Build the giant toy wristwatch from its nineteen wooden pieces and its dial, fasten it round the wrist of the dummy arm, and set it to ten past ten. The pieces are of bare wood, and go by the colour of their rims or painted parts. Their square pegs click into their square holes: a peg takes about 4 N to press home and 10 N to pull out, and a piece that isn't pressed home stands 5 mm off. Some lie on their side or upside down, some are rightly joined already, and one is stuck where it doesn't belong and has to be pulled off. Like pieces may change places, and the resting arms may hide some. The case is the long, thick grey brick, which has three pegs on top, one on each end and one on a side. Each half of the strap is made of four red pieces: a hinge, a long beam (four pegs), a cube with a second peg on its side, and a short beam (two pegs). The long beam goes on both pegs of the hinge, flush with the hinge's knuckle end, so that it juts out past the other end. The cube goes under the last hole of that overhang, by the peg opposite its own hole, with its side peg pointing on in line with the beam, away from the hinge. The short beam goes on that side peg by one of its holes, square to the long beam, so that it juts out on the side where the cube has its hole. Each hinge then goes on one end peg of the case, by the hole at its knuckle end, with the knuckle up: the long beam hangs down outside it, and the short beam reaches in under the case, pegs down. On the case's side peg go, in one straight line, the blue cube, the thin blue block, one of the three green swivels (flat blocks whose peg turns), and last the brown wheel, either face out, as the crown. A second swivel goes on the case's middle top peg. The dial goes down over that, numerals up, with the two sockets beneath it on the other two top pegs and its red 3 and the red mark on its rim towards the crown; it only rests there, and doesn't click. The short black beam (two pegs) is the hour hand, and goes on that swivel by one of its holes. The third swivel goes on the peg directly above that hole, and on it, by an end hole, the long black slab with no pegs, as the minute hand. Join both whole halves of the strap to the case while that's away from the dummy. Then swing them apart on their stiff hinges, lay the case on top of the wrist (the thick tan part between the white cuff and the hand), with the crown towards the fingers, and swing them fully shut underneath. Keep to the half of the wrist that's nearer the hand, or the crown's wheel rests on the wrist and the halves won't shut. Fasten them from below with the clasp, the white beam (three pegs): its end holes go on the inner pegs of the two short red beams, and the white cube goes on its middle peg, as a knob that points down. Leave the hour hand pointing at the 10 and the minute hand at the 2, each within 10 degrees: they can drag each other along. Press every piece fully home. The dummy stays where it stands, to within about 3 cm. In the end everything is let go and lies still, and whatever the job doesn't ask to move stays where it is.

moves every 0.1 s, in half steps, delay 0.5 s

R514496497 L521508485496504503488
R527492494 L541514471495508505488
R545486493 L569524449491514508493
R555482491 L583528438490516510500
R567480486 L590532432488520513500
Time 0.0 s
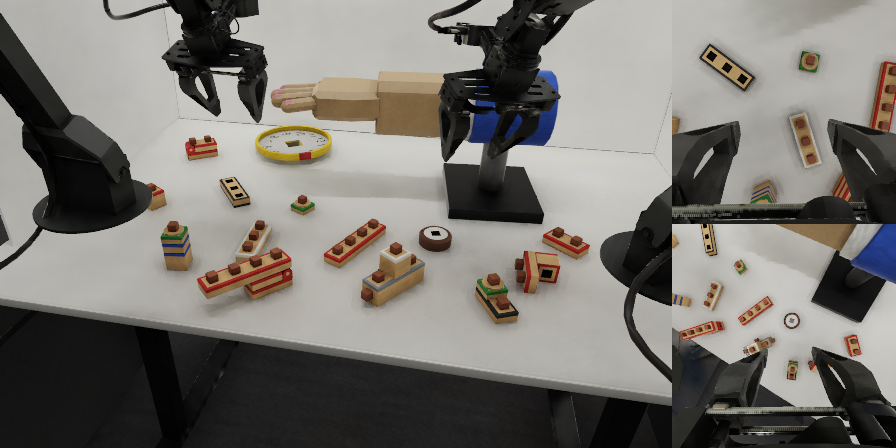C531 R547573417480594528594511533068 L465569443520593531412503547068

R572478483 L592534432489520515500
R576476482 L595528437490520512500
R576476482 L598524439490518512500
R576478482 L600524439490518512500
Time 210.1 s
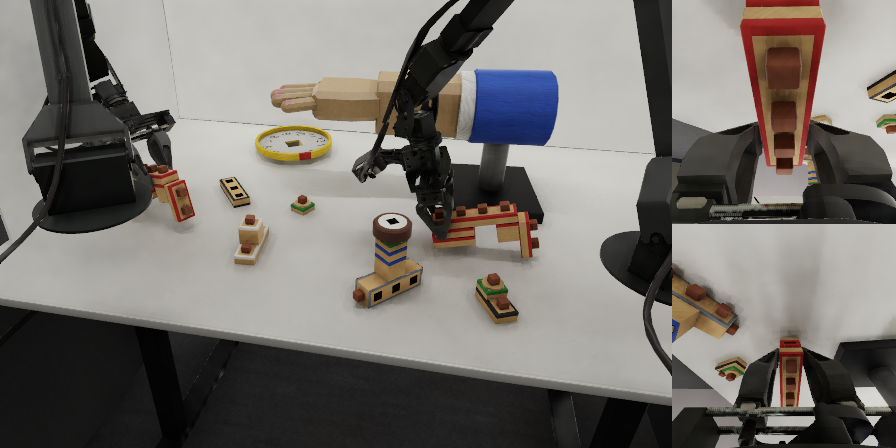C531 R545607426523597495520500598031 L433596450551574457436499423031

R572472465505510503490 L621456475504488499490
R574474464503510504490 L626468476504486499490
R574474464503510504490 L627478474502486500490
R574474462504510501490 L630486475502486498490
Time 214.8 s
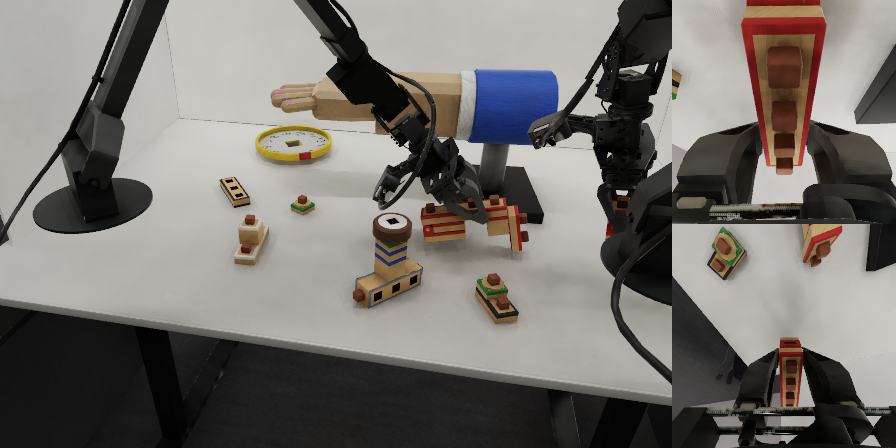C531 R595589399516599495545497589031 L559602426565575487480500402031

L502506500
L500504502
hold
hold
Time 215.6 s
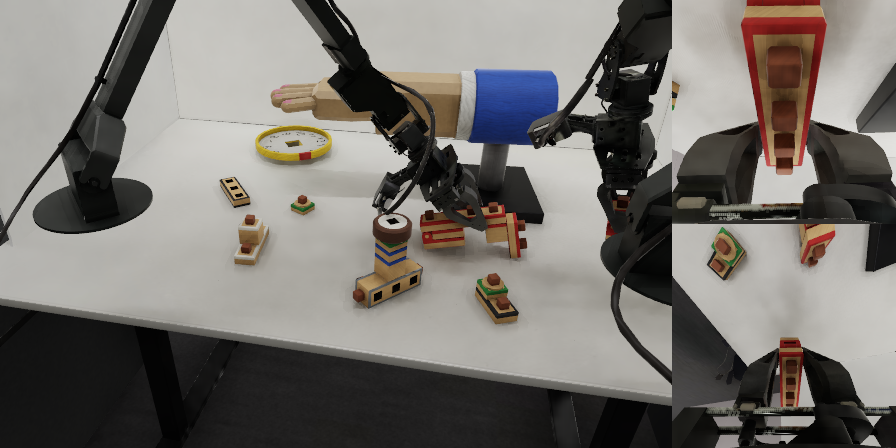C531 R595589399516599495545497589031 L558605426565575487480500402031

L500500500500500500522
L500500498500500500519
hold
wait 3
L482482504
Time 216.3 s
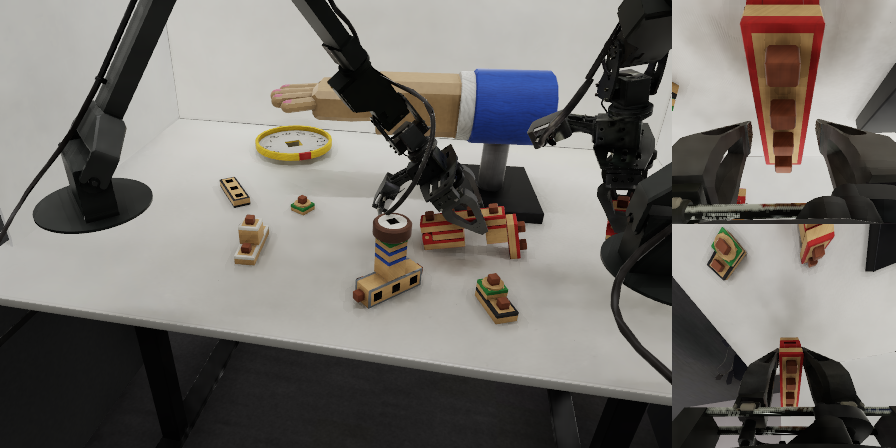C531 R595589399516599495545497589031 L559605426565575487480500402051

L466466505
L443438520
L424422536
L409424553500498500489
L403432565500500500489
L394446559500506500493
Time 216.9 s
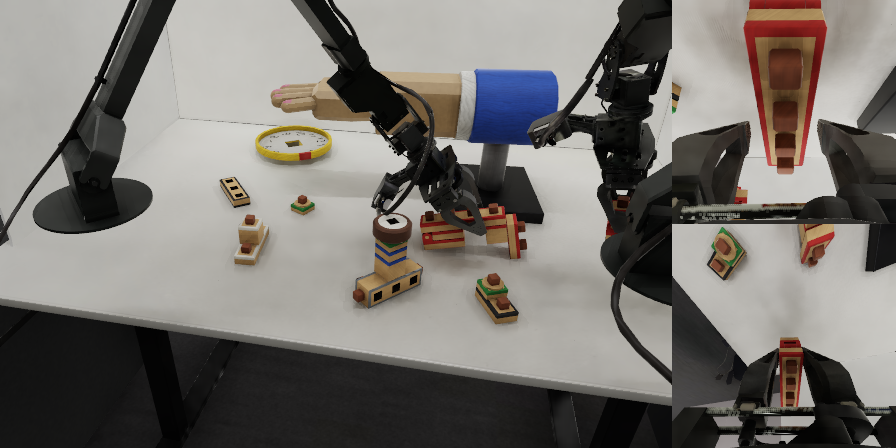C531 R595589399516599495545497589031 L557604425565575486479500402052

L388452552500512500500
L397466525500524502500
L410478500502534502500
L432492475500540502500
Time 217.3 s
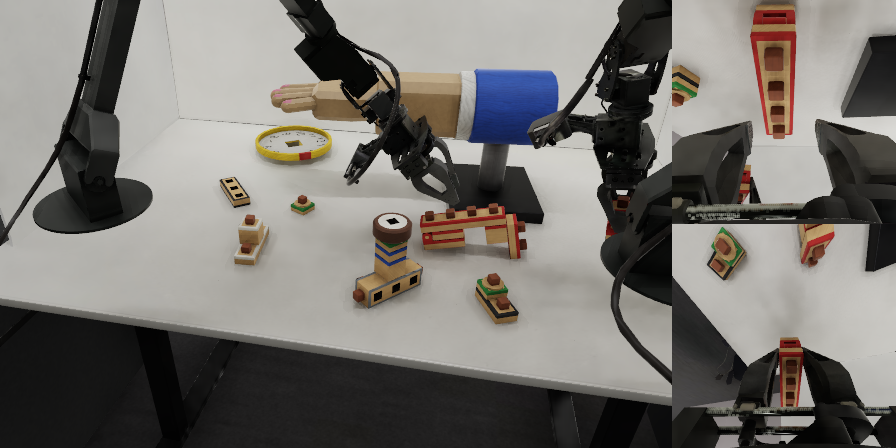C531 R595589399516599495545497589031 L544592433565575486478500402042

L447502462498542500500
L459512449498542500500
L466518442498542498500
L472526432494540499500
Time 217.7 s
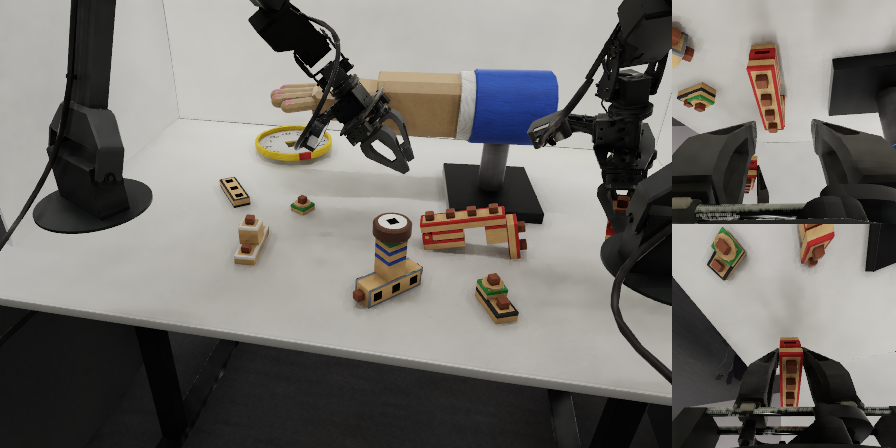C531 R595589399516599495545497589031 L527586439563575478466501406042

L474534422492540502500
L481544410492542502500
L483552399492544500500
L492556410492534500500
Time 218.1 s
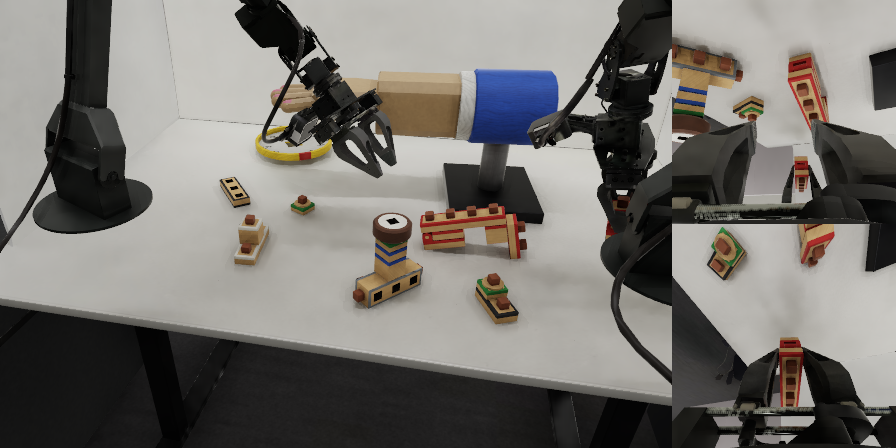C531 R595589399516599495545497589031 L520586431556575464443503418042

L494558424490524502500
L495540454493512504500
L494522479495504503500
L492512491
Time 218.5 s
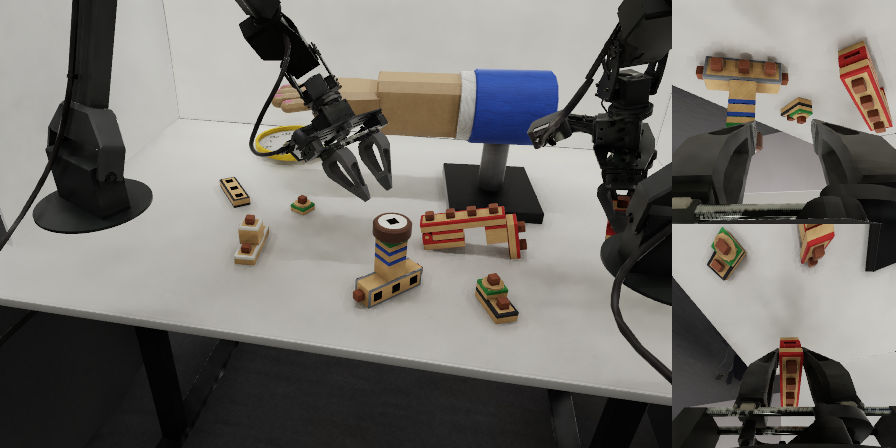C531 R595589399516599495545497589031 L517592417546573449424503435042

L493508493
L493508493
L493508493
L493506497
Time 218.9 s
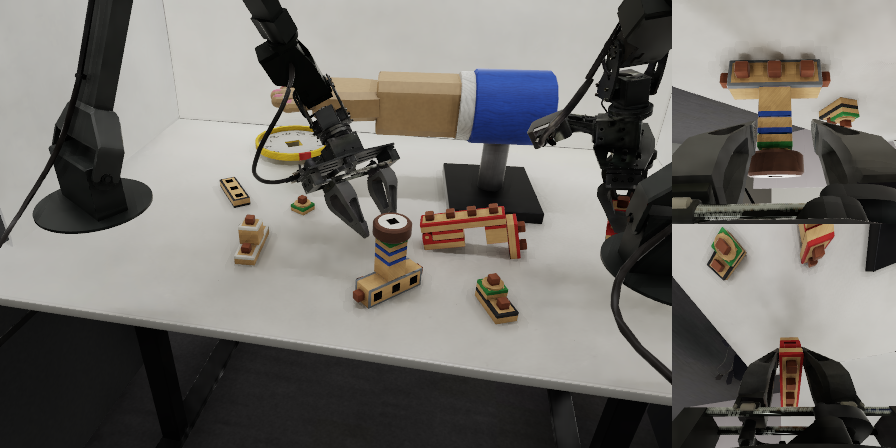C531 R595589399516599495545497589031 L518598409540572443417502444042

L497502496
L498502498
hold
hold
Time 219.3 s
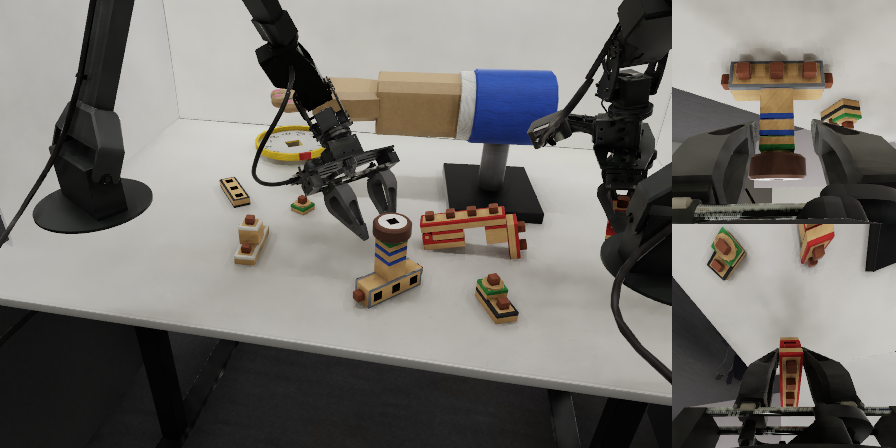C531 R595589399516599495545497589031 L517599408540571442417501444042

L502502498
L503508495
L504510491
L506510489
L506510489
L505512487
L505512487
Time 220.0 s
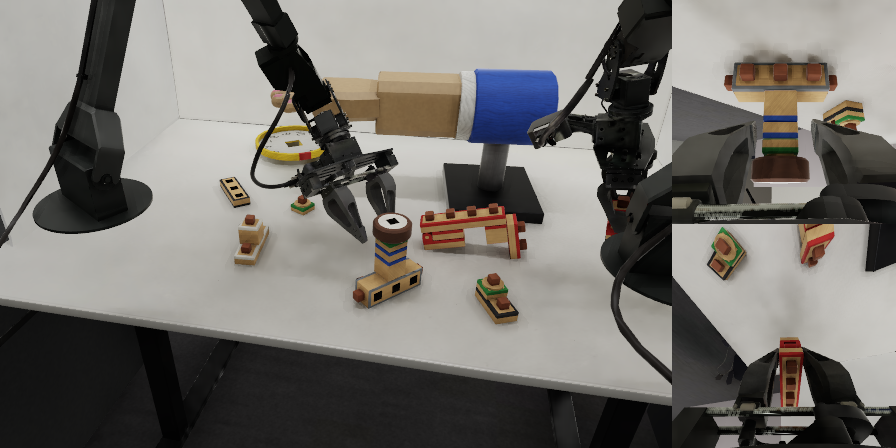C531 R595589399516599495545497589031 L517599408540571442417500444042

L507510486
L507510486
L505508487
L506508489
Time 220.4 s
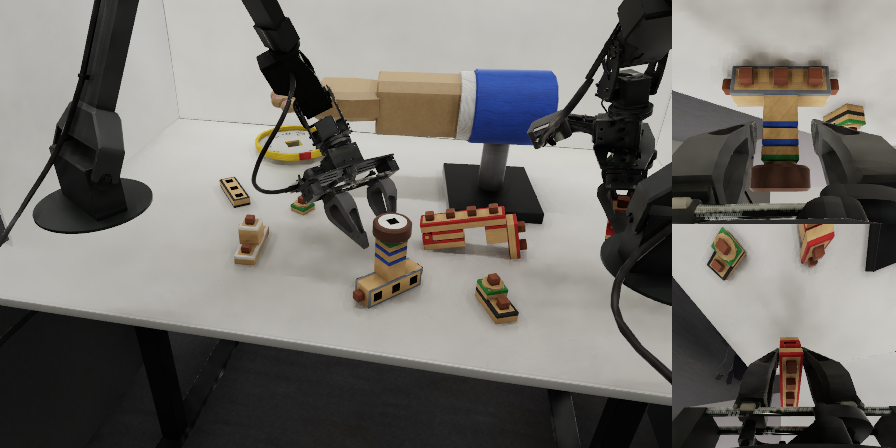C531 R595589399516599495545497589031 L518601407540571442418500443042

L506510489
L506510489
L505512487
L507510486
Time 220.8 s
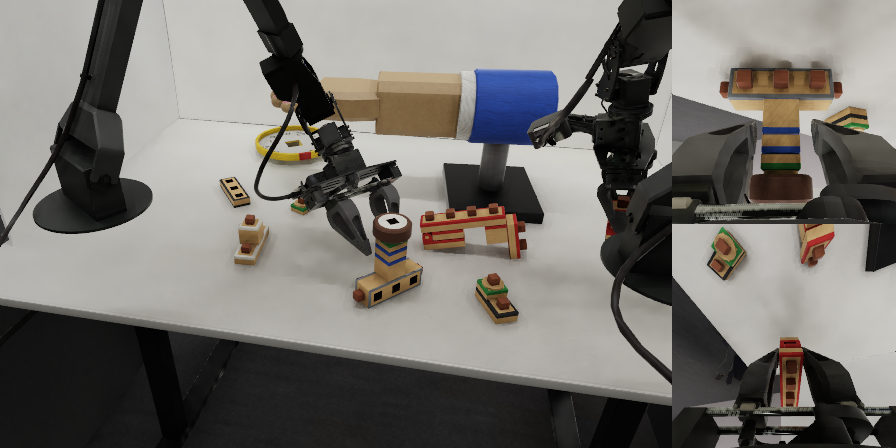C531 R595589399516599495545497589031 L518603405540571442418500443042

L507510486
L508510488
L507508493
L504508491
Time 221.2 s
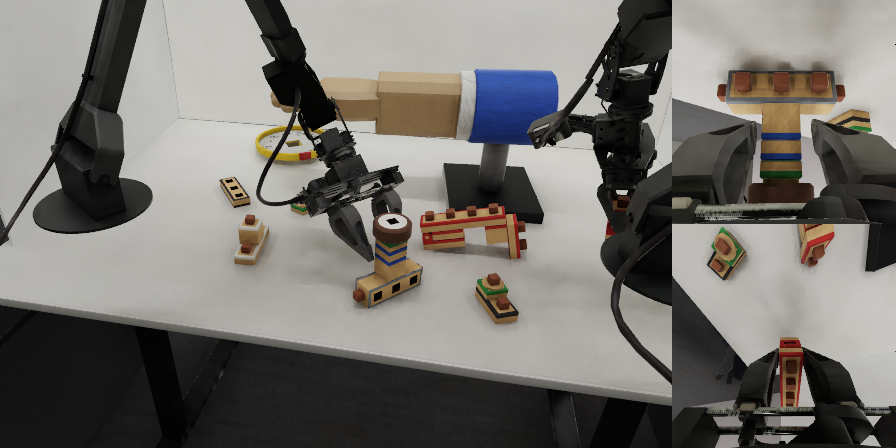C531 R595589399516599495545497589031 L519605404540571442418500443042

L506508491
L506506489
L504504491
L501502494
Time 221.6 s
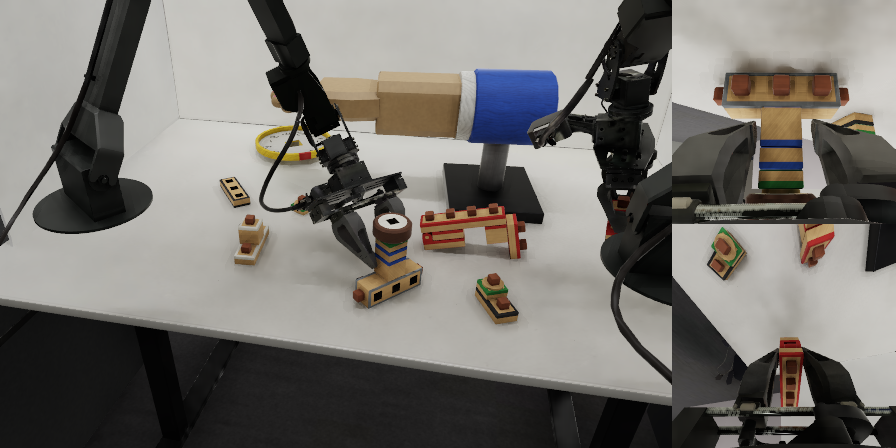C531 R595589399516599495545497589031 L520606402540571442418500443042

L501500496
hold
hold
hold
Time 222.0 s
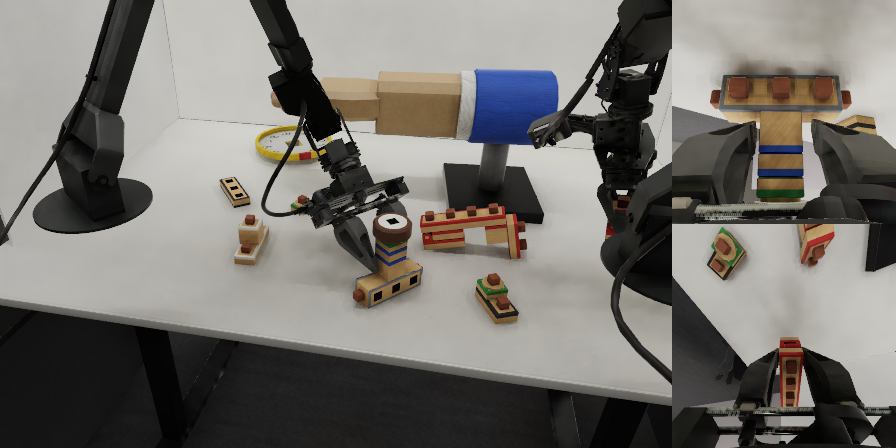C531 R595589399516599495545497589031 L521607401540571442418500443042

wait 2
L500500498500500500460
L500500500500500500460
L500500500500500500470
L500500500500498500470
L500500500500498500470
hold
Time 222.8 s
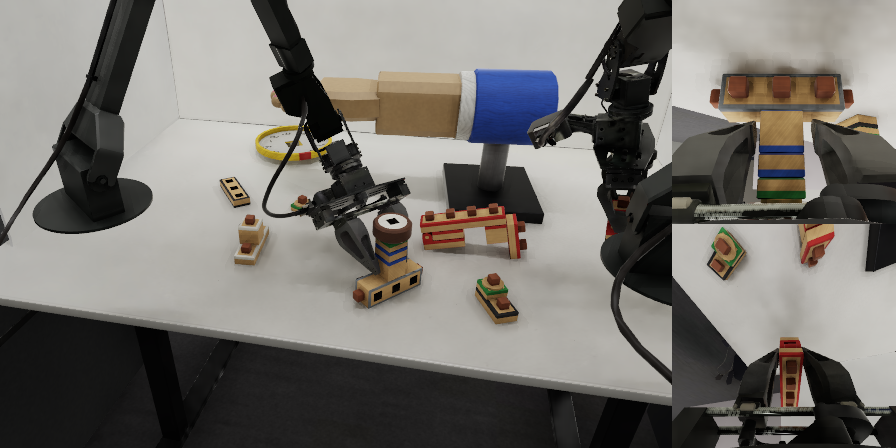C531 R595589399516599495545497589031 L521608401540571442417500444031

hold
hold
hold
R482482504 L500484500
R465462509 L500470500
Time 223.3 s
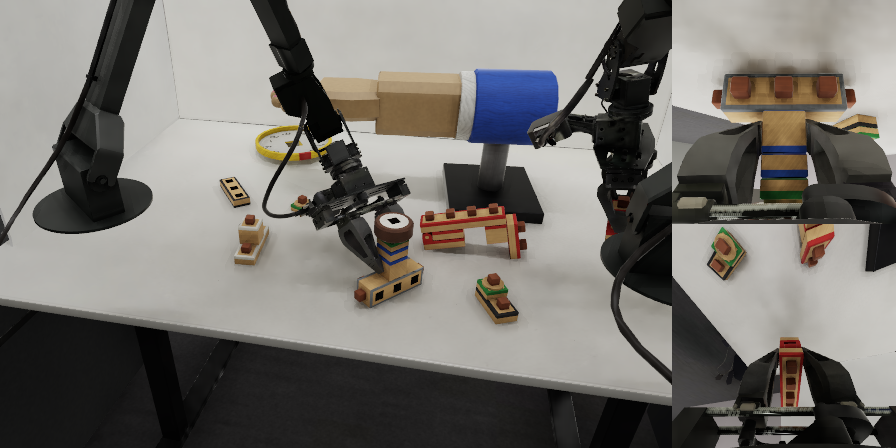C531 R595589399516599495545497589031 L521608401540571442418500443031

R440436514 L495452497505500493490
R422420520 L497440495508500488490
R406418521499502504490 L492448491512500481490
R397422523496504509490 L489460488516500476490
R402442522488510519490 L489468488517498474490
R412462518481514524490 L487474488515496474490
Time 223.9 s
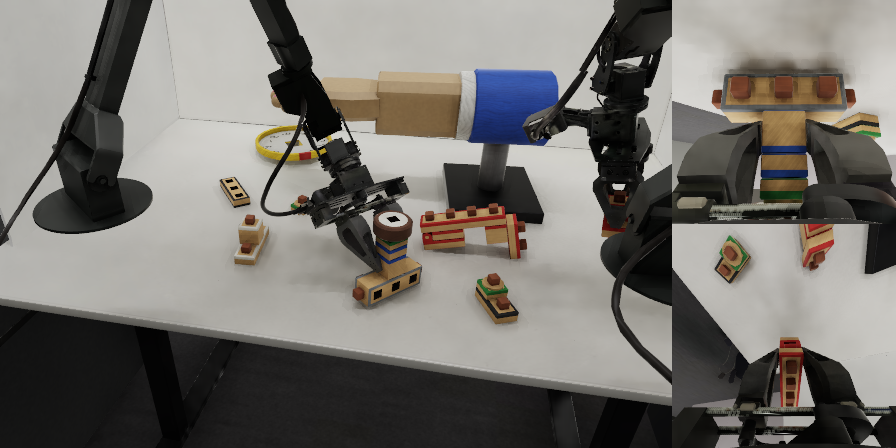C531 R589583400516599494546498589031 L520603400541571443418501443031

R428478515477518529490 L487476488515496474490
R437486513475518530490 L486476491515496474490
R443490512475520530490 L486476493513494475490
R451494510475520530490 L487478495513494475490
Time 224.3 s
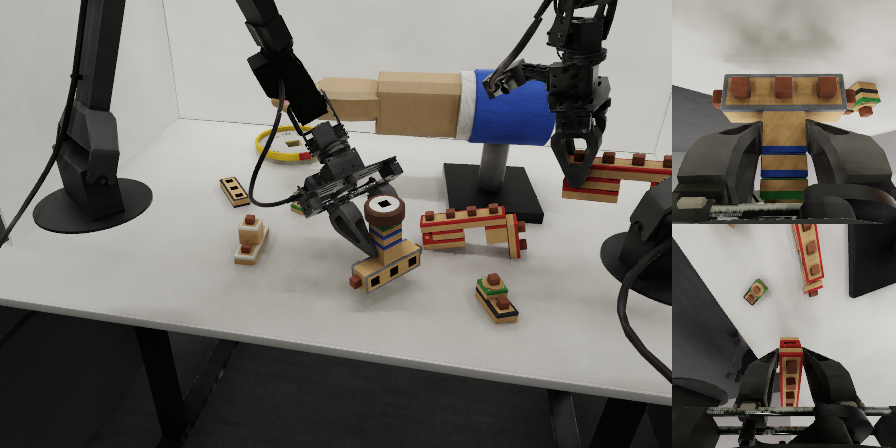C531 R574572403511599490548503587031 L518598397548570448418515445031

R453498512476520532490 L491478496514494477490
R453500512476518532490 L493478497512494479490
R452506514476520532490 L503474505511496483490
R452508514476518532490 L513472512507496486490
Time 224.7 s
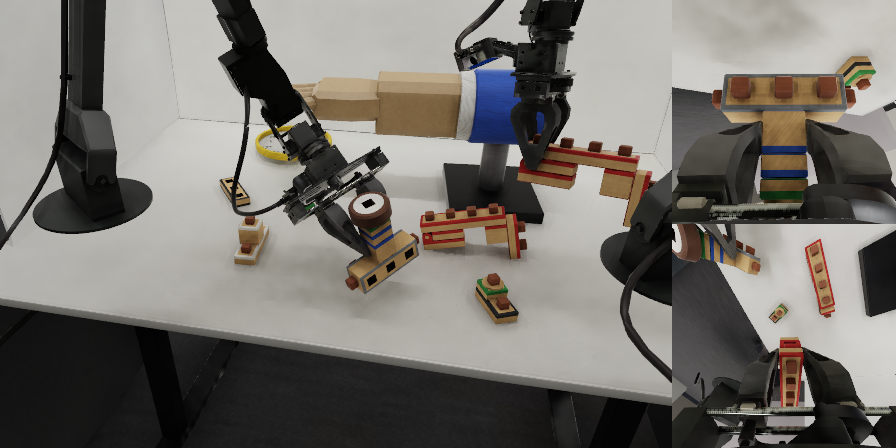C531 R563570405493596475556525579031 L515594394559567454422533447031

R451514512476520532490 L513478514504498489490
R451516512476520533490 L508486509503498493490
R453520512476520533490 L506490509
R451520512476520533490 L504492509
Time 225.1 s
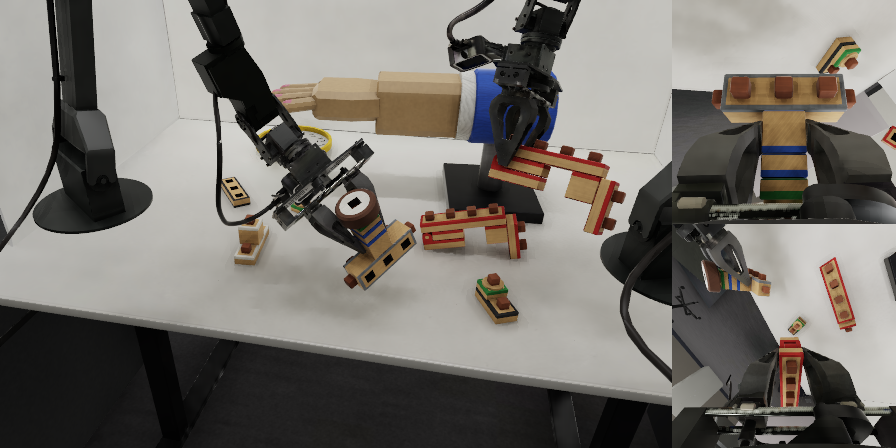C531 R555571406473588462559547566031 L514591393567563460427546449031

R449524510476520532490 L504496507
R446526507476518532490 L503496505
R445528501481516528490 L503496505
R446528497484514524490 L501498504
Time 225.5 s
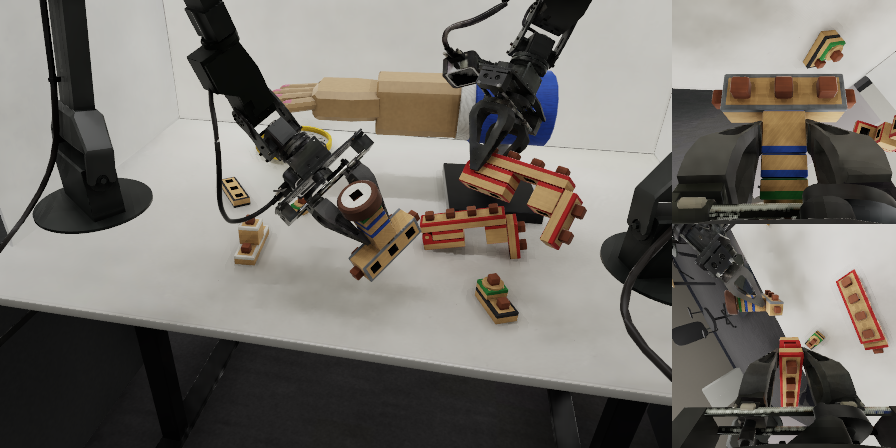C531 R547575407453575453555566550031 L515589394570561462429549449031

R464516493491510516490 L503496505
R480506492496504509490 L503496505
R488496492 L503498504
R493496493 L503498504
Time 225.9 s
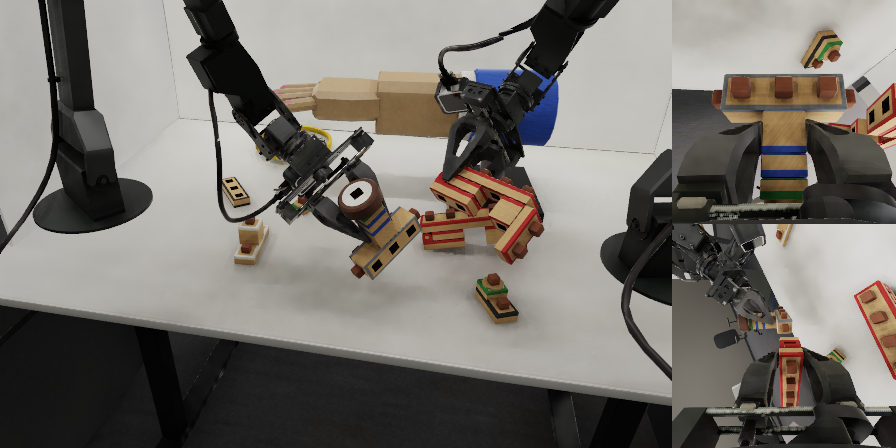C531 R539581408436558450547581534031 L515588394570561462430549449031

R492494491
R494496491
R494496493
R497496496
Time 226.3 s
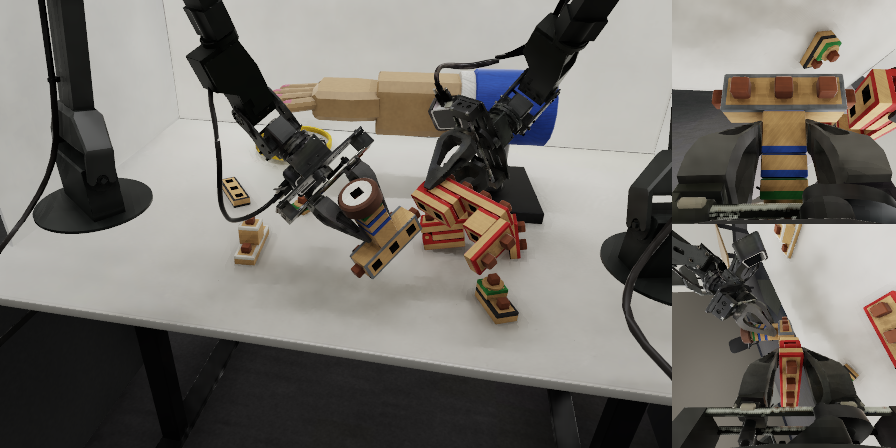C531 R535583408430552451544585528031 L515588394570561462430550449031

R498496498
R500496500
hold
hold
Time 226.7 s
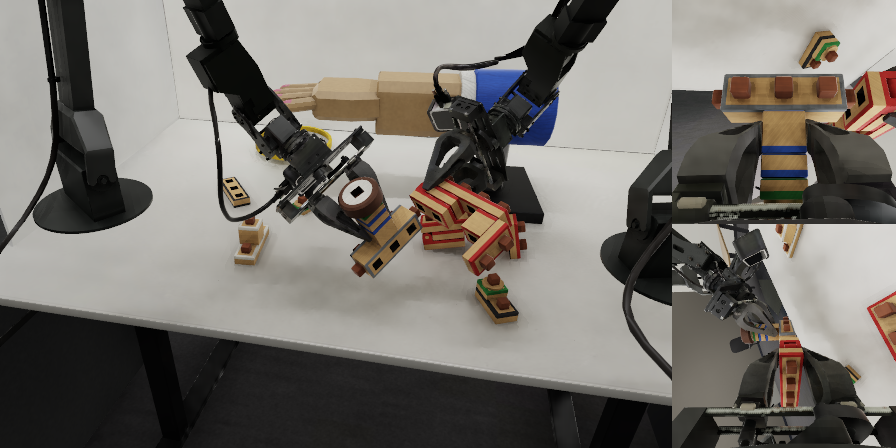C531 R535583407430552450544586528031 L516588394570560463430550449031

hold
R498498500502494498490
R498498500504490497490
R496500501504490497490
R497500505
R499500506
R499500506
R497502507
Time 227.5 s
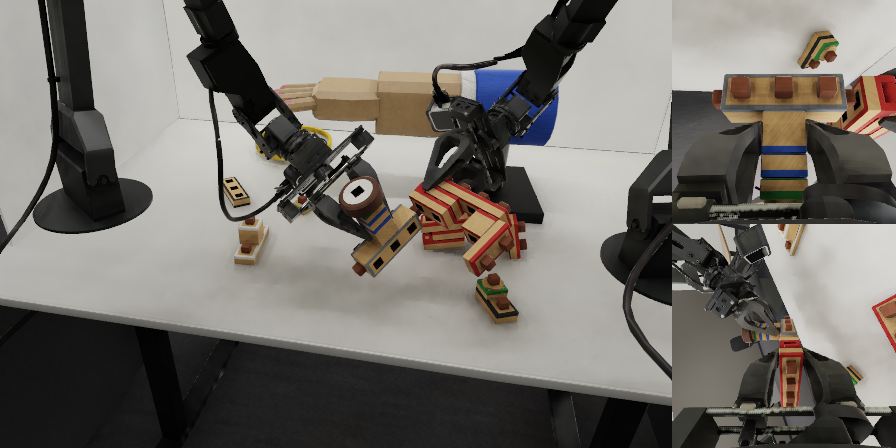C531 R534583406432552448543586529031 L516588394570560463430550449031

R497502505
R496502503
R498504502
R498504498
R499504496
R498506498
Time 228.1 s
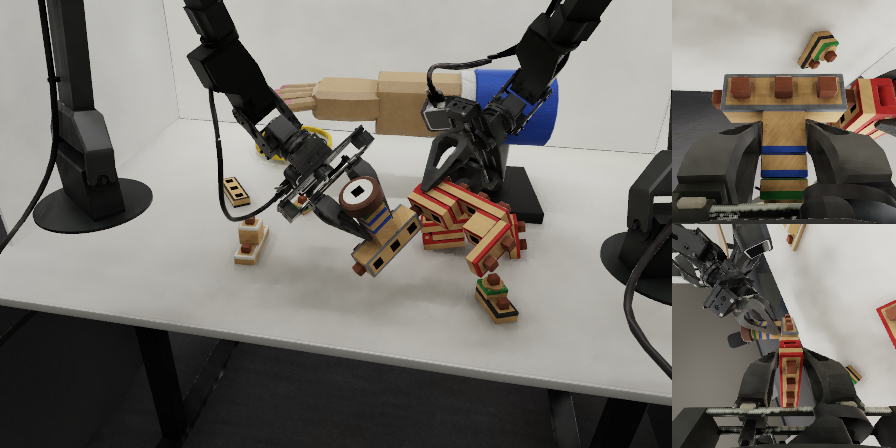C531 R534583406433552447542585531031 L516588394570560463430550449031

R496508501
R494506501
R490502502
R491500498
R495498495
R496502493
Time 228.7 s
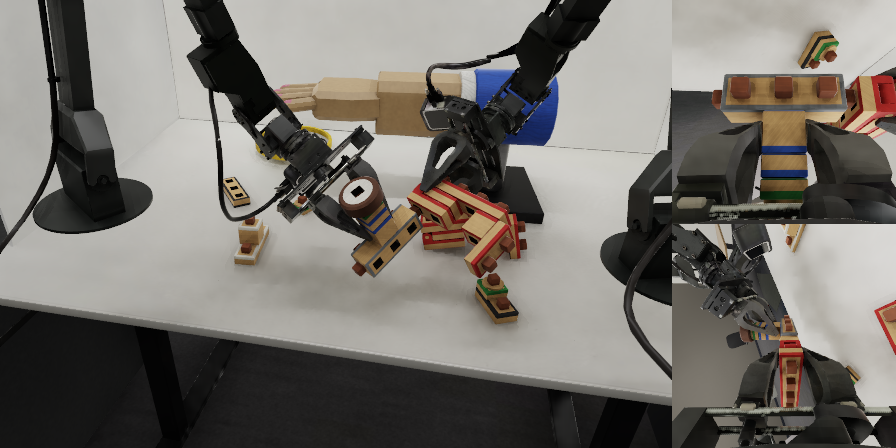C531 R534583407433553448543585531031 L516588394570560463430550449031

R498504492
R496504493
R495504495
R495504495
R495504495
R494504493
R494504493
R494504493
R497502495
R497500496
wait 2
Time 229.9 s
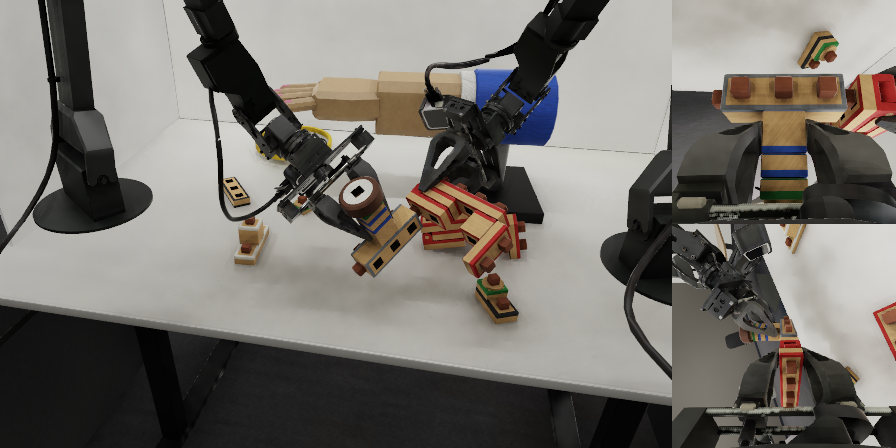C531 R533584407433554448543584532031 L516588394570560463430550449031

hold
hold
R497502495 L503496505
R489506488498498500490 L506492511502498498490
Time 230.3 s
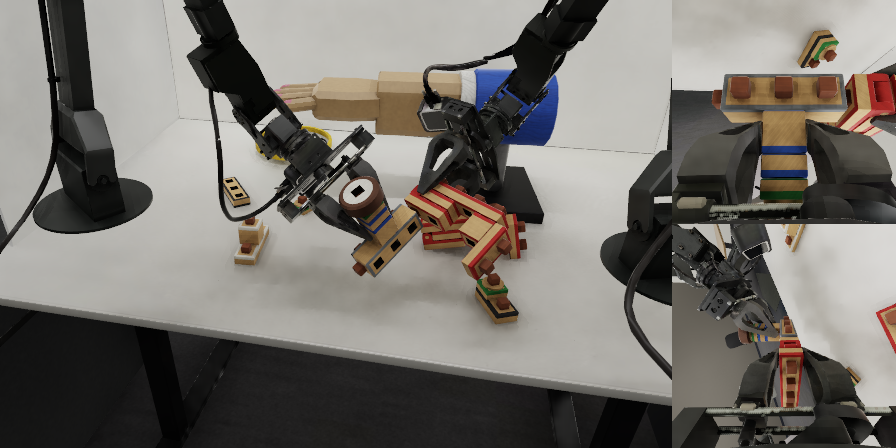C531 R533584406433553448543585532031 L516588394571560463430550449031

R487508484496496501490 L511490516503498495490
R484510481495496503490 L517486521505496493490
R481510479496492499490 L519484525504494491490
R481508479497490496490 L520482527504494491490
R481506479499492496490 L522480526504492491490
R483504477501494496490 L522478528504492491490
R483506477500496498490 L522478528504492491490
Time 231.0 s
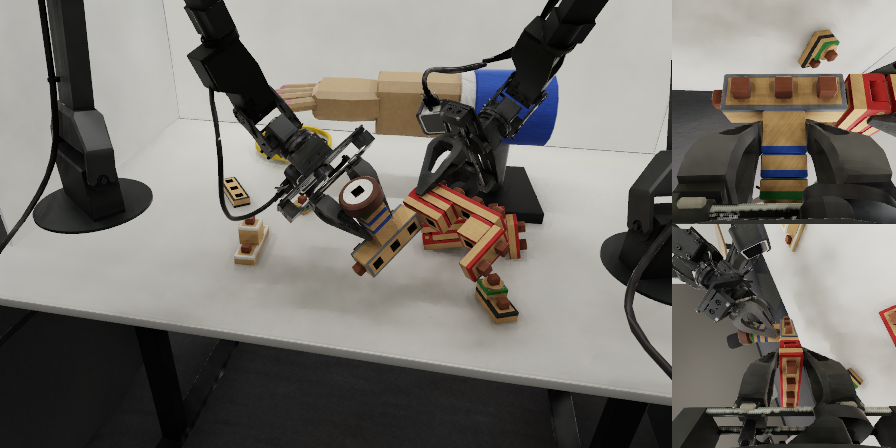C531 R532585406433552447542585530031 L516588394570560462430551450031

R485504477498496500490 L522478528502492489490
R483504479496494501490 L522478528502492491490
R484504481496492499490 L522478528502492489490
R487502488498494498490 L517482523500492492490
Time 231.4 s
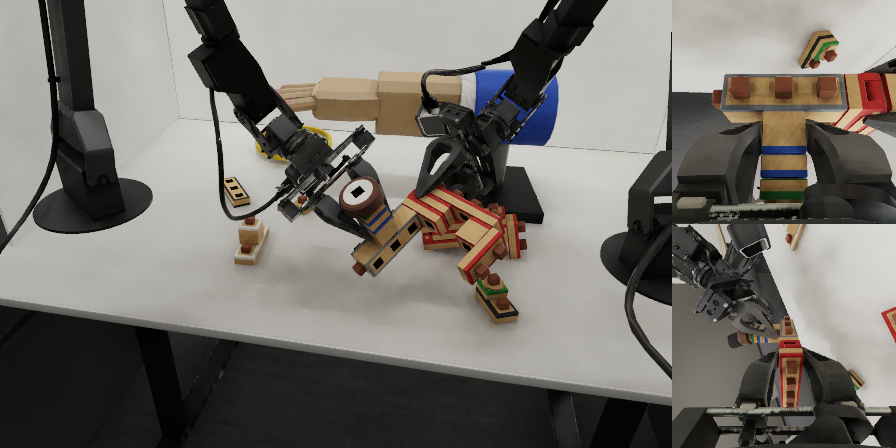C531 R532585406433553448543585531031 L516588394570561462429551451031

R492498491500494500490 L513486516501494494490
R495498495 L509490513499494496490
R495498497 L506492511499494496490
R496496499500496500490 L504494507500496498490
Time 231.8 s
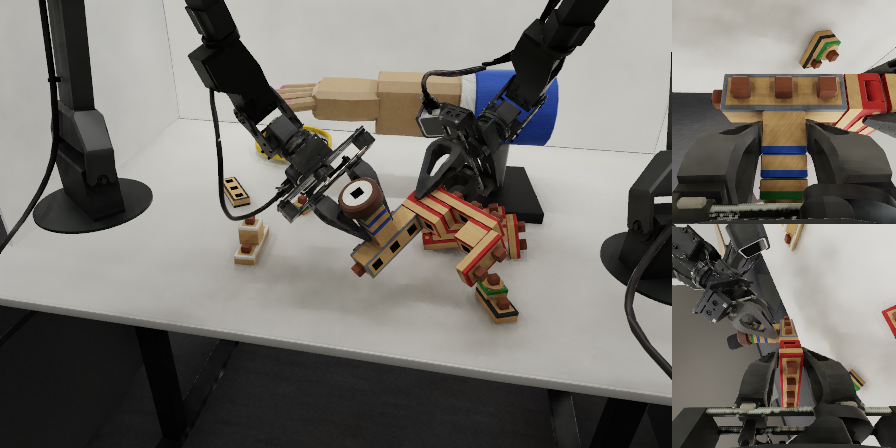C531 R532585405433552448543585530031 L516588394570561462429551451031

R500496502 L501498504
R501494506502498500490 L498500502498498500490
R501496506
R503494505
R506492509
R506492507
R504492509 L496502501
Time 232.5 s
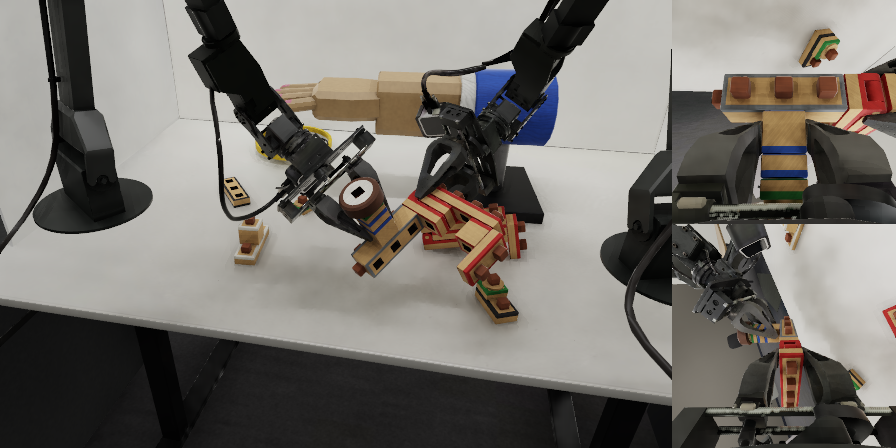C531 R532585405433552447543585530031 L516588394570560462429551451031

R504494507
R504494509
R504494507
R504494507
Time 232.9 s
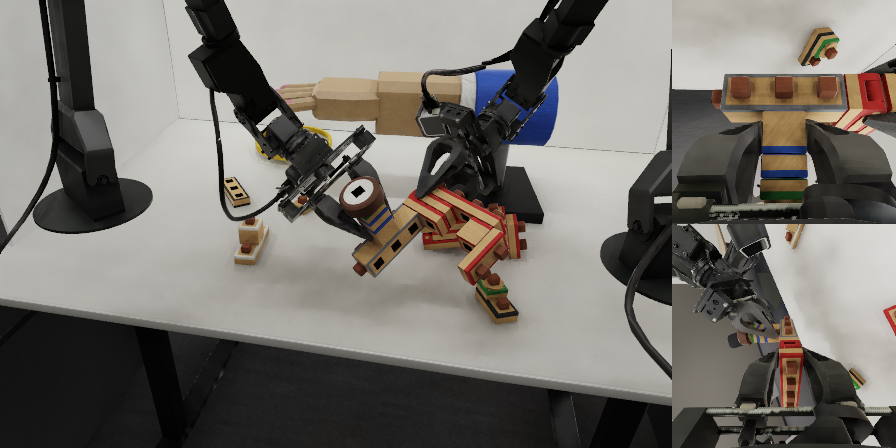C531 R532585405433552447543585530031 L516588394570560461430551450031

R503494505
R505496505
R503496504
R503498504
R503498504 L498504498
R498500500500496498490 L494504501503506504490
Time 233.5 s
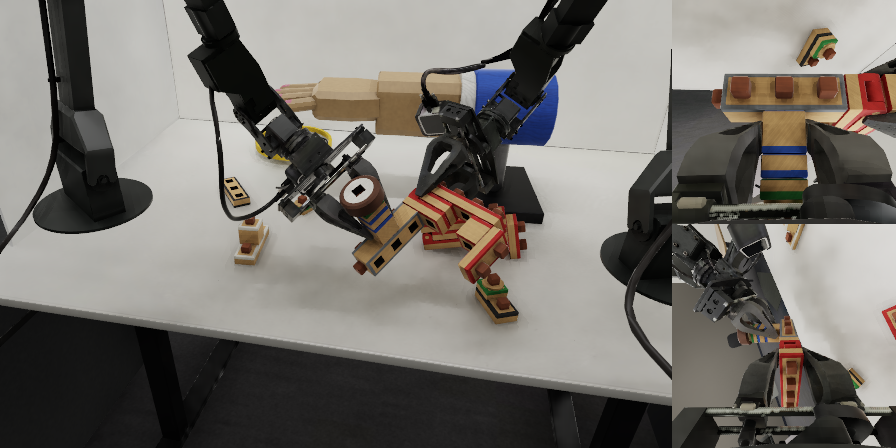C531 R532584406434553447543585530031 L516587394571559462430551450031

R493504495497490495490 L491504504505512505490
R493506495493484493490 L489504506507516507490
R497504495491482494490 L489504506510518508490
R499506496489482494490 L489504508510520508490
R499506496489482494490 L489502508509520506490
R497506495489482494490 L489504508509520506490
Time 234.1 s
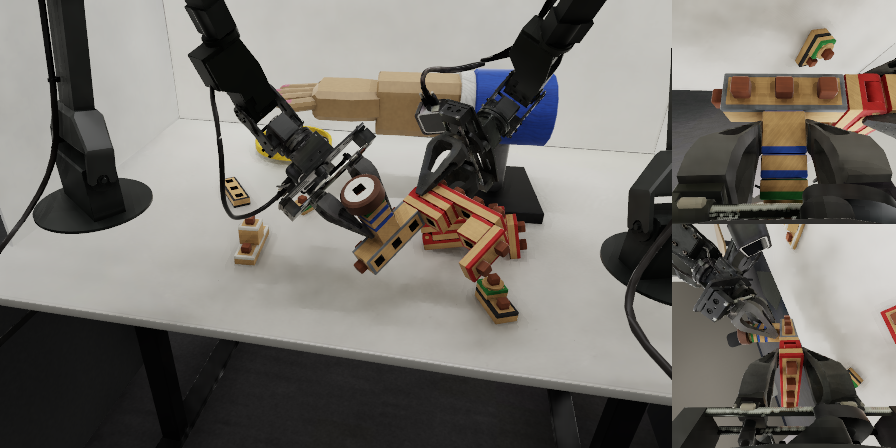C531 R532584406435553445543584532031 L516587395570560461429551451031

R499508494489482494490 L491502508509520506490
R499508494493488495490 L493504506505514505490
R499506496496494499490 L494504501503508504490
R499508496 L496504499
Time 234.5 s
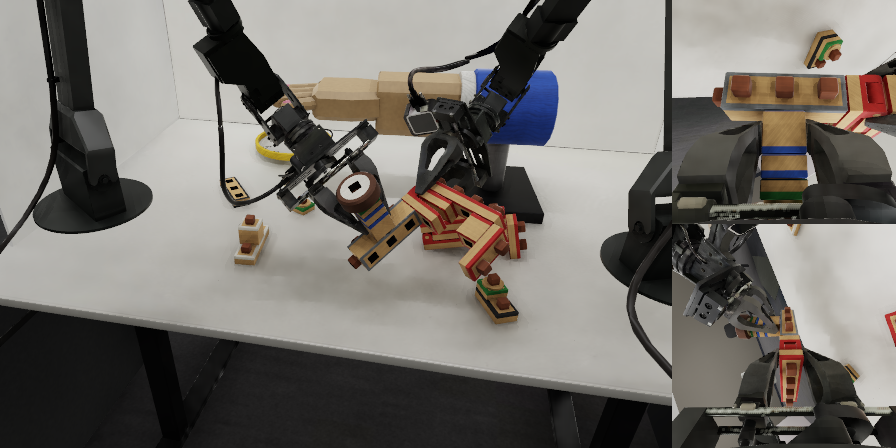C531 R532584406443553437543584532031 L515587397563565458423550461031

R499508496 L496504499
R499508494 L496504499
R499508496 L497504496
R499506496 L498504498
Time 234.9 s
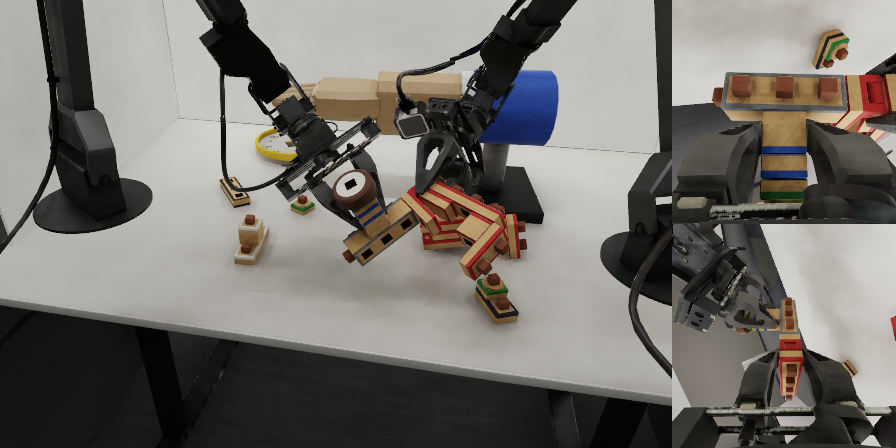C531 R532584406449552431543584533031 L514587398559568456419550469031

R500504498
hold
hold
hold
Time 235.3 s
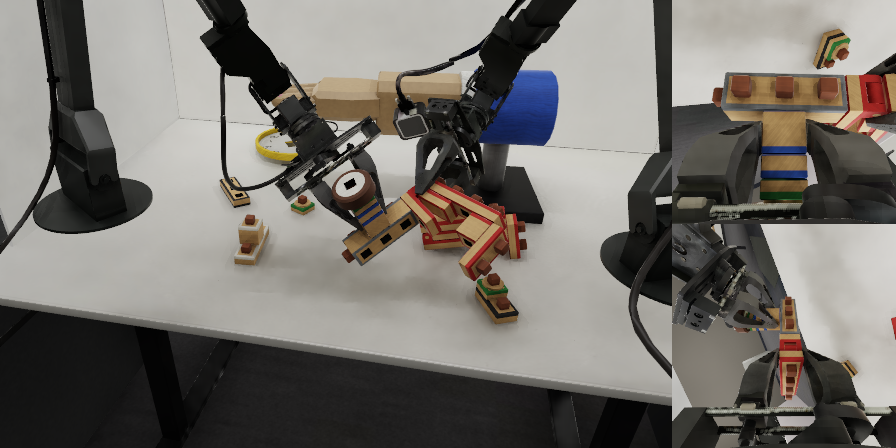C531 R532584406449552431542585532031 L514587398558568456419550469031

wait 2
R502502498500500498522
R502502500500500498522
R500500500500500500519
L504494497
L504494497
L504494497
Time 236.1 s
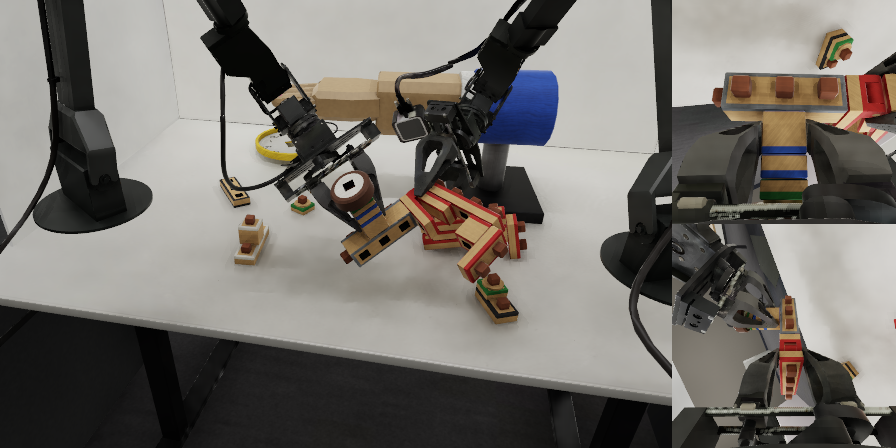C531 R532584405450551430542585532033 L513588398557568455418549470031

L502494498
L502496498
hold
hold
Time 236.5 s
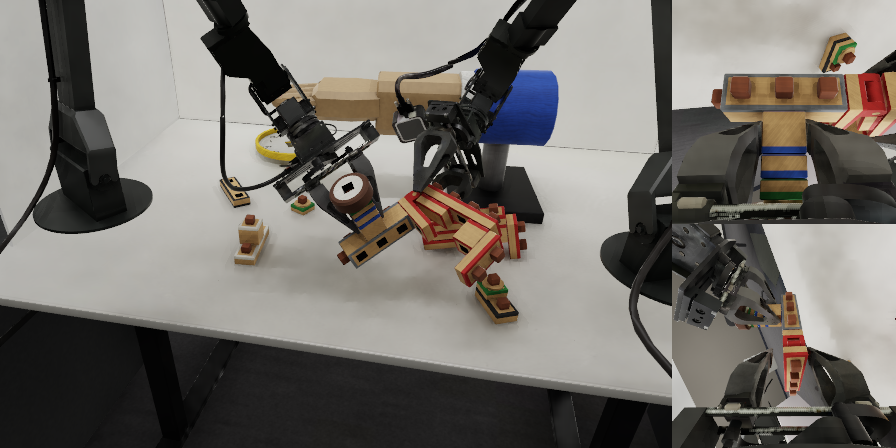C531 R532584405450551430542585532052 L513589398557569456418548469031

hold
R503498505 L496504491
R508494509 L490510484
R508494509 L491508486
